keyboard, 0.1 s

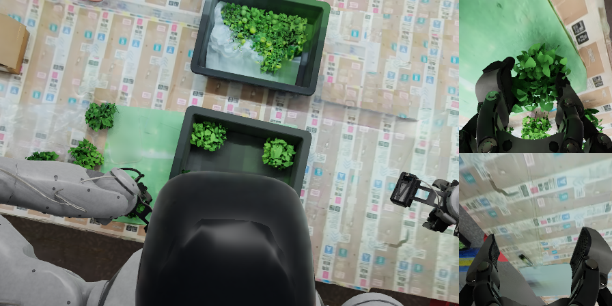R 461 1114 58, 0 100 0, 44 0 90, 90. L -240 1235 76, 0 100 0, -69 1 -72, 44. Camera 1276, 0 99 16, 100 0 0

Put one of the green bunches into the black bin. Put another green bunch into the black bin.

L> r13 x44
